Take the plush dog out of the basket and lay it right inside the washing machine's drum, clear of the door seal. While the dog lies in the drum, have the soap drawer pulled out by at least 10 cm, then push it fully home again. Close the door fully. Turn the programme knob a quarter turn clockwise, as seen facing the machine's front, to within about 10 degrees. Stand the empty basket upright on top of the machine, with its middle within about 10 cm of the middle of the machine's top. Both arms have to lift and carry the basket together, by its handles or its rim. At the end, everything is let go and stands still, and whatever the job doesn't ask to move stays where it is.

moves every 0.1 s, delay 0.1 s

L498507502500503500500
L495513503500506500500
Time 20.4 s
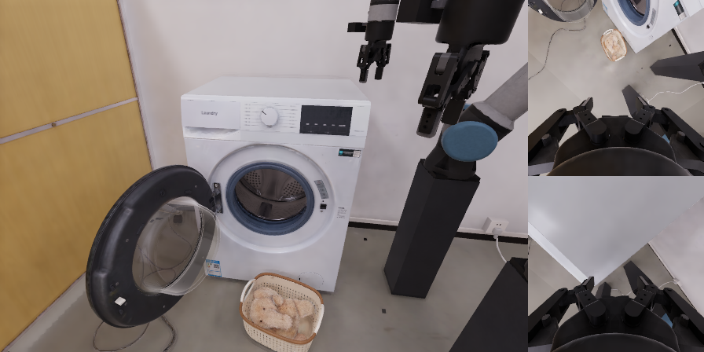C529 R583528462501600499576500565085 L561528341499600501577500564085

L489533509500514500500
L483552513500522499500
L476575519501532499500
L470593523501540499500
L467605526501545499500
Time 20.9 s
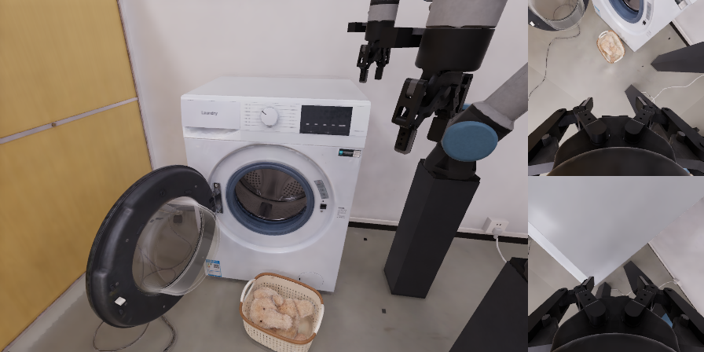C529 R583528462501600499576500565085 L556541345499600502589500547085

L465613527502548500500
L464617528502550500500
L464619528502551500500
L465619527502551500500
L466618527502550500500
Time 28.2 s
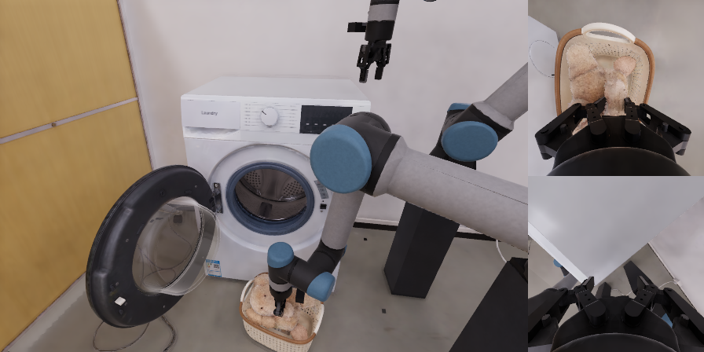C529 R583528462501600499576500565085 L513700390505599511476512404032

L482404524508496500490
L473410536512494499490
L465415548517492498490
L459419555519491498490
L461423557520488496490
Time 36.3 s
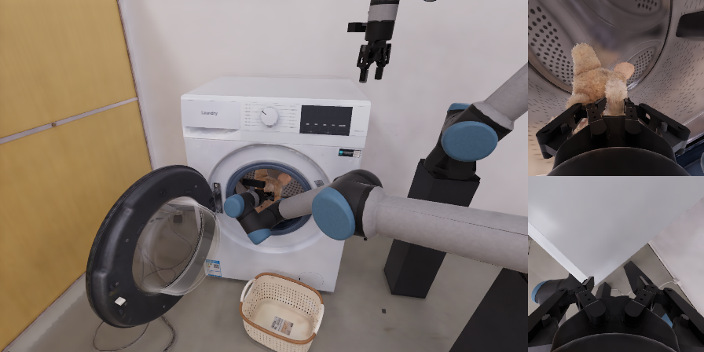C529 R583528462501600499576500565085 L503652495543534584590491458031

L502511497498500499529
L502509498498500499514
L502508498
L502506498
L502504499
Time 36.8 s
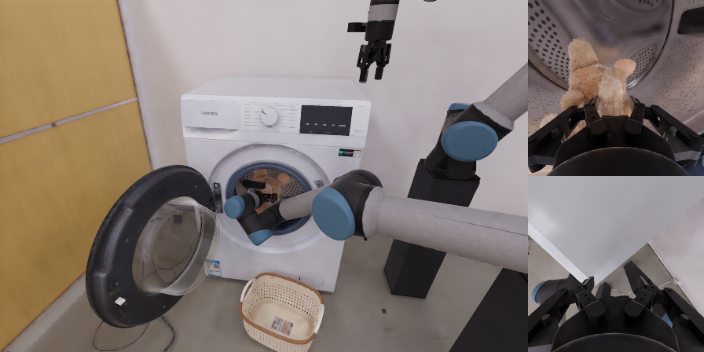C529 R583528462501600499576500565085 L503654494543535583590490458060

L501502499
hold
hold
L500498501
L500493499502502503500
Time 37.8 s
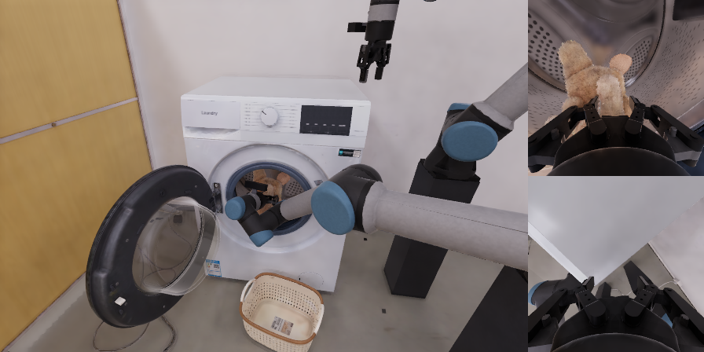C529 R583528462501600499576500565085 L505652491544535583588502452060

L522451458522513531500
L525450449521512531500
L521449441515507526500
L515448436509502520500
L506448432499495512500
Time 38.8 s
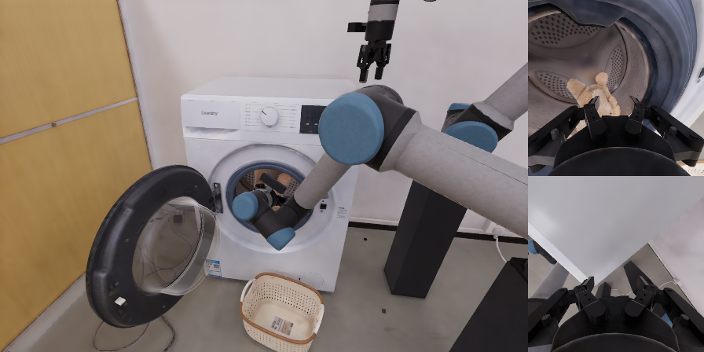C529 R583528462501600499576500565085 L511630455535543583580533450060

L474494416487495512522
L472497419489497513522
L475498434492499512518
L479497448494500510513
L485496466496500507507
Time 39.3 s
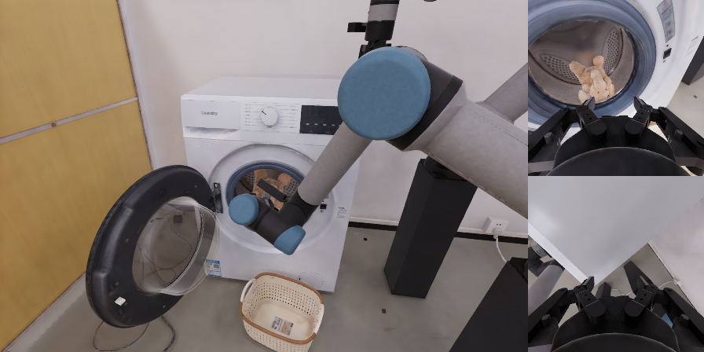C529 R583528462501600499576500565085 L503630432526557578578535448082

L489495480498500504500
L492494489
L494493495
L495493497
L496493499
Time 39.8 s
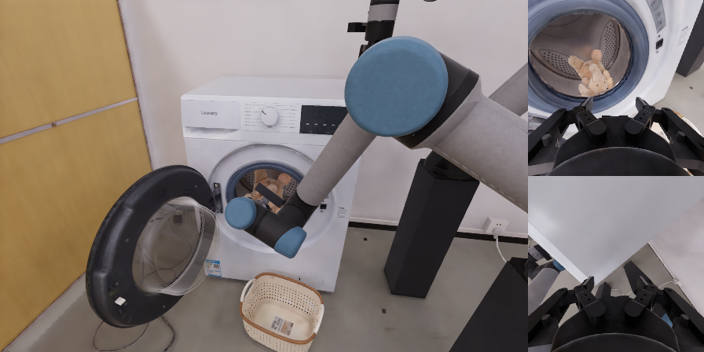C529 R583528462501600499576500565085 L501631428525559577577536447085

L496493499
L497495500
L498496500
hold
hold
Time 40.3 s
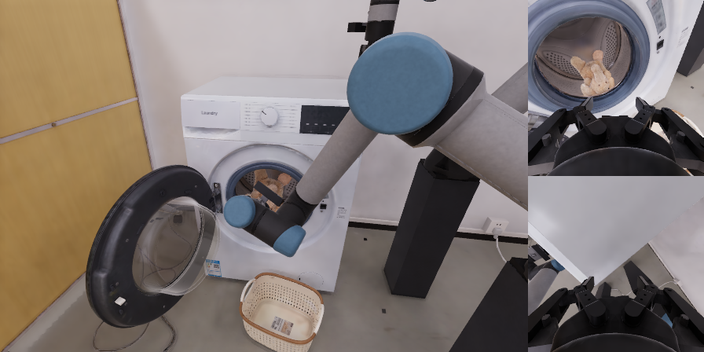C529 R583528462501600499576500565085 L500629427524559577577537448085

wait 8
L497495503502498502500
L494489506505496504500
L484472513510491509500
L476458519516487514500
L464438524520484522500
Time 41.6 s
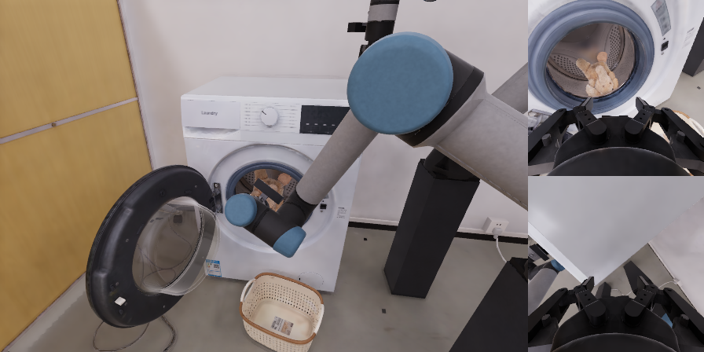C529 R583528462501600499576500565085 L498624429517556581577544454085

L455423527524482528500
L445410525524483534500
L438402521523485538500
L433398517521487541500
L430396514519489543500
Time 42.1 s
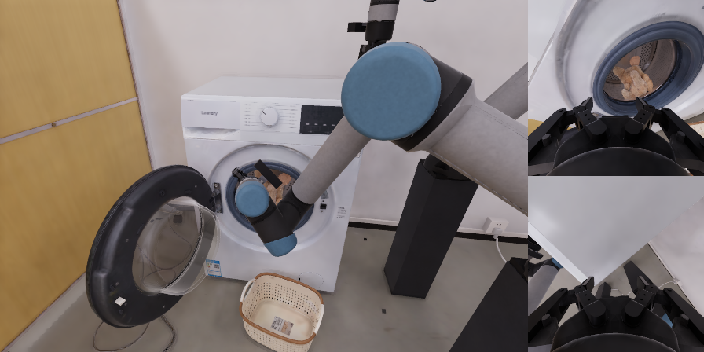C529 R583528462501600499576500565085 L482599437488534593564575481085

L428395513517490545500
L427395511516491546500
L432402510515493544500
L437409509514494542500
L451428506512495534500
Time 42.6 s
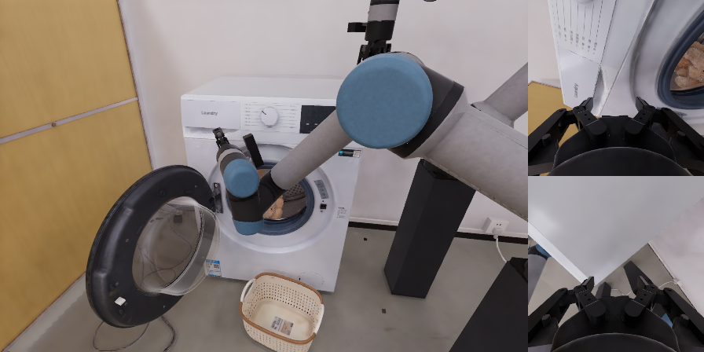C529 R583528462501600499576500565085 L459565443470504595520598503085

L462445504510497526500
L476465502506498517500
L485481500504498510500
L492491499502499505500
L495497498
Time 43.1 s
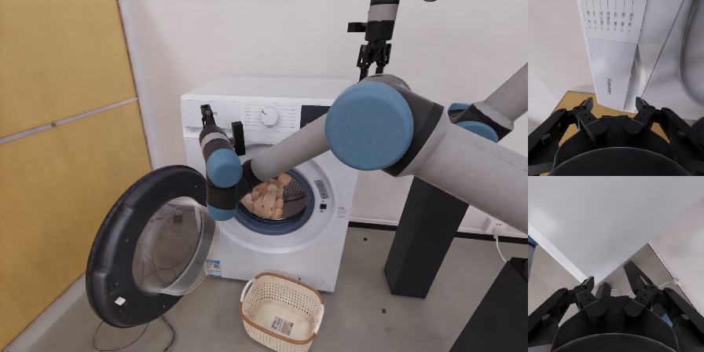C529 R583528462501600499576500565085 L452554444468491594503599510085

L497500498
L498502498
L498503498
L499502499
hold
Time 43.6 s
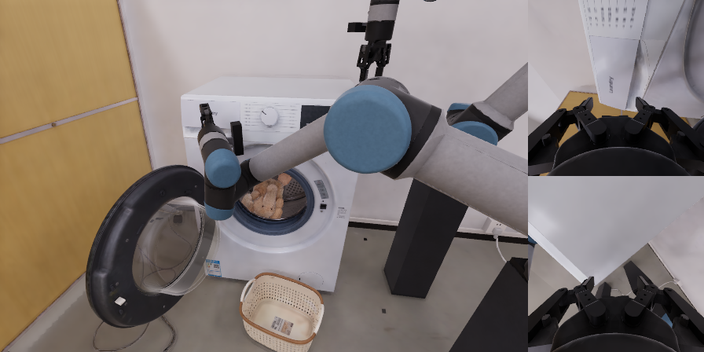C529 R583528462501600499576500565085 L451554444468490594502599511085

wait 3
L501500505
L501500510
L502500521
L503500532
L503499535
L504498535
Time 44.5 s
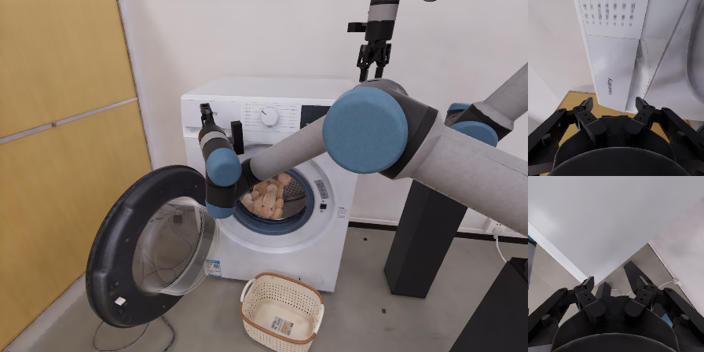C529 R583528462501600499576500565085 L451554448467490594502599511085

L504496528
L503493522
L503490515
L502488510
L502487507
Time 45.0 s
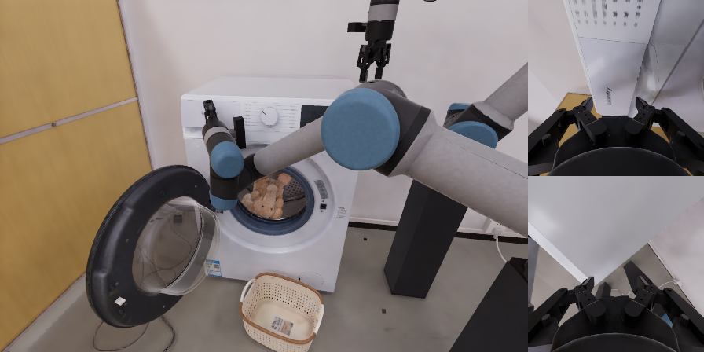C529 R583528462501600499576500565085 L452553455467491594502599511085

L502485505
L502486504
L502488503
L502490503
L502492502
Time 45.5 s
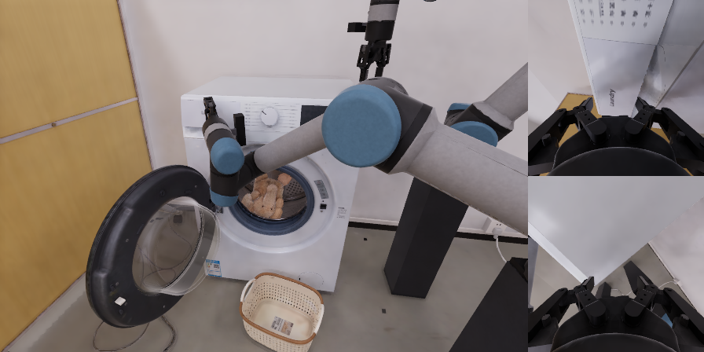C529 R583528462501600499576500565085 L452551455467491594502599510085

L502493502
L502493502
L502493502
L502493502
L502493502
L502493502
L502493502
L502493502
L502493502
L502493502
L502493499
L501493497
L500493489
L499493482
L498493470
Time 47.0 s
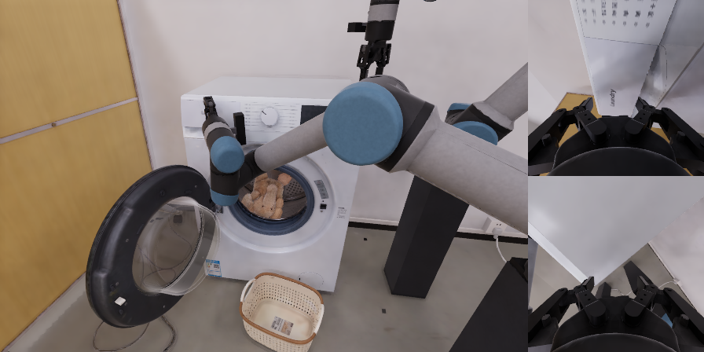C529 R583528462501600499576500565085 L452551455467492594503599510085

L497493460
L496493452
L495493447
L495493445
L495493444
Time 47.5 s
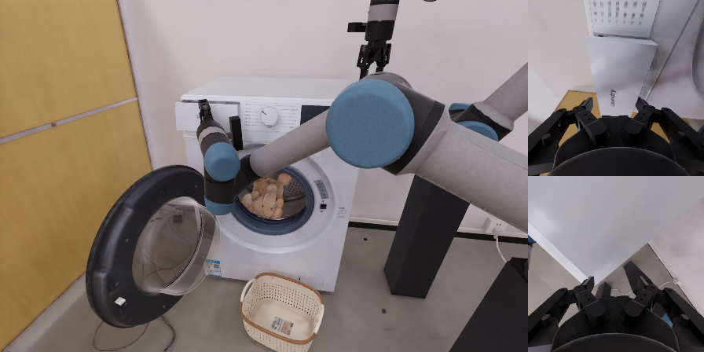C529 R583528462501600499576500565085 L450551442467492594503599510085

L495493449
L496493454
L497492464
L498492472
L499492481
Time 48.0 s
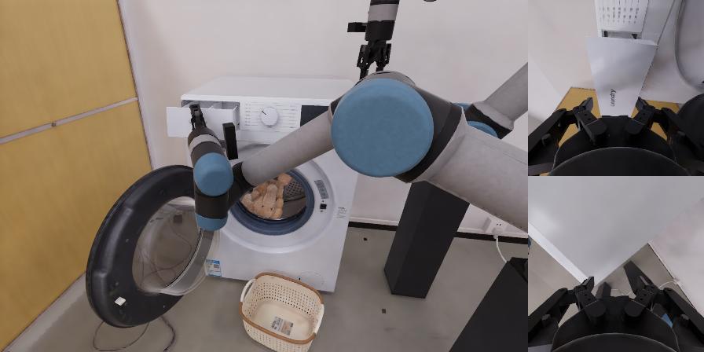C529 R583528462501600499576500565085 L448551429467492594504599510085

L500492487
L500492492
L501492495
L501492496
L501492497
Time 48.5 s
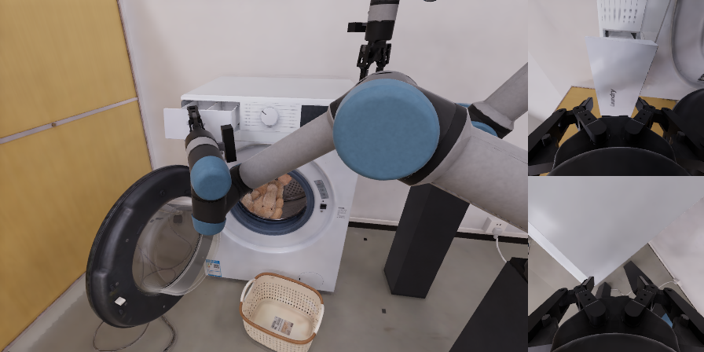C529 R583528462501600499576500565085 L448551427467492594504599510085

L501492497
L501492497
L501492497
L501492497
L501492497
L501492497
L501492497
L501492497
L501492500
L502492503
L503492512
L504492522
L505493535
L507493545
L508493552
L508493555
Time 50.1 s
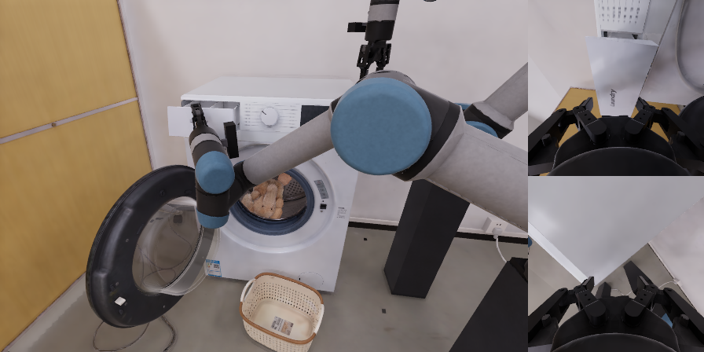C529 R583528462501600499576500565085 L449551436467492594504599510085

L508494551
L507494545
L506494536
L505494529
L504494524
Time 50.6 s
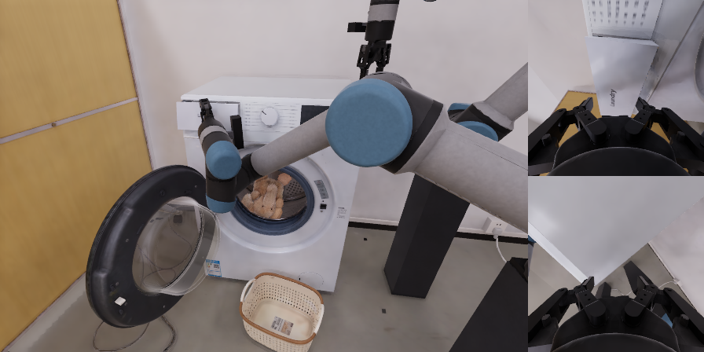C529 R583528462501600499576500565085 L451551449467492594504599510085

L504494521
L504494518
L503494515
L503494511
L502495507
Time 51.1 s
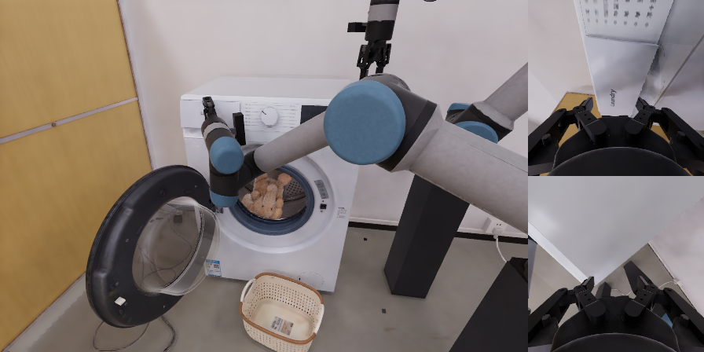C529 R583528462501600499576500565085 L452551454467492594504599510085

L502495505
L502495503
L502498502
L502502501
L501506499
L501509498
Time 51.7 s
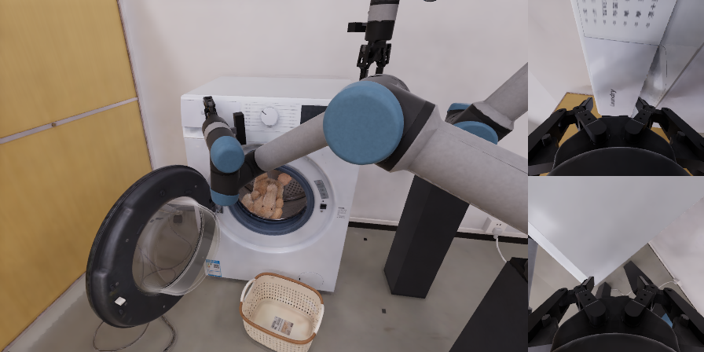C529 R583528462501600499576500565085 L452551455467492594503599510085

L501509498
L501509498
L500509498
L499509498
L499509498
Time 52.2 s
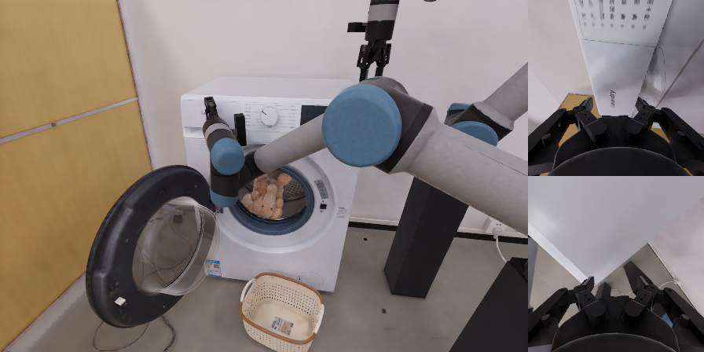C529 R583528462501600499576500565085 L453551455468490594502599511085

L499509498
L499508498
L499507498
L499505498
L499503499
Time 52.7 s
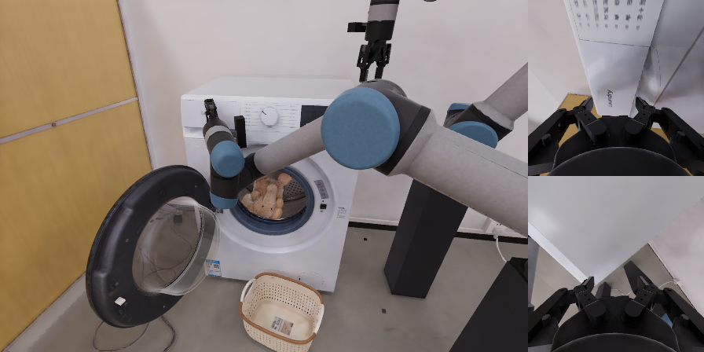C529 R583528462501600499576500565085 L453553455468490594502599511085

hold
hold
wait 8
L499499495
L499500489
L497500476
